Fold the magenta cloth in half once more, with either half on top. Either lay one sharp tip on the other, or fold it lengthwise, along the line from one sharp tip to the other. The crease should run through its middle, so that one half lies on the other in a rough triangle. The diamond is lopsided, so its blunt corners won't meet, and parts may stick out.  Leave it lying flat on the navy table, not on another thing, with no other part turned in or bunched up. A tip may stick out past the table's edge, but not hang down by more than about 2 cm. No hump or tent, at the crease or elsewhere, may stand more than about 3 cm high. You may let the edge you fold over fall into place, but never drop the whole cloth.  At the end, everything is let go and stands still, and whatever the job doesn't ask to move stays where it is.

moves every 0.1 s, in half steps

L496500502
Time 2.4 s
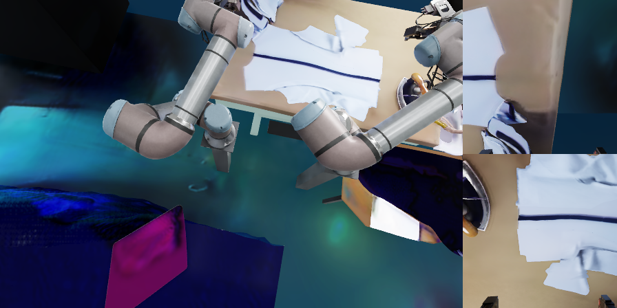C575 R673712412511588546403500523087 L492716451509589544402499521087

L484498503500492500500
L464496508498484501500
L439492512497472499500
L412490516497460499500
L383486516497448499500
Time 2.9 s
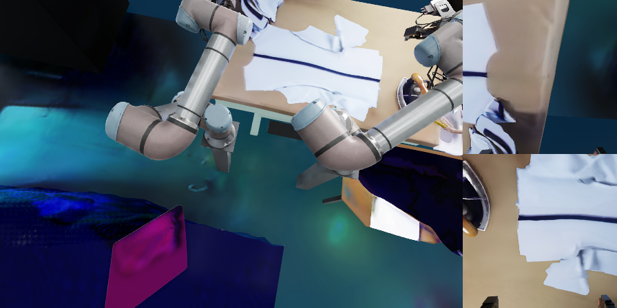C575 R673712412511588546403500523087 L485716452504590544401499511087

L354484515495436498500
L326482508495424498500
L301480498495414498500
L278478482495404498500
L256476464495396498500
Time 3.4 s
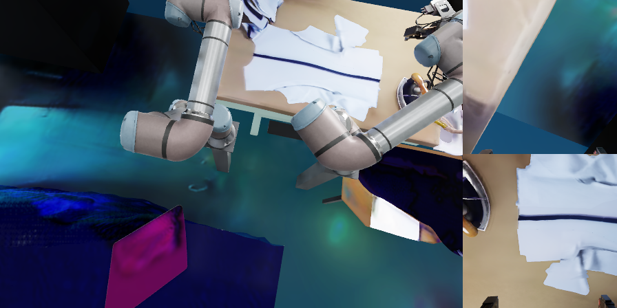C575 R673712412511588546403500523087 L459713453488591540404500471087

L239476441495388498500
L297480447496412497500
L289480426497408499500
L277480401497402499500
L253478366497388499500
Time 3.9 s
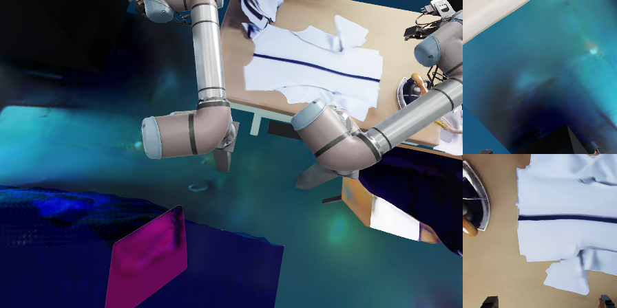C575 R673712412511588546403500523087 L424710443471592527431500428087

L303484386497410499500
L295482355497402499500
L292482325498394501500
L336486353498416501500
L326486317498404501500
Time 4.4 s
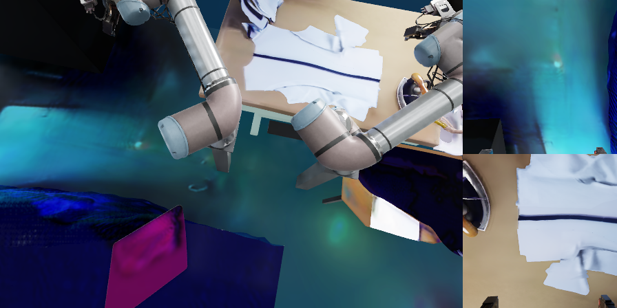C575 R673712412511588546403500523087 L395707424462592510472499404087

L325486280498396501500
L363488317498416501500
L360488279499404503500
L368488244497396504500
L399490289497416504500
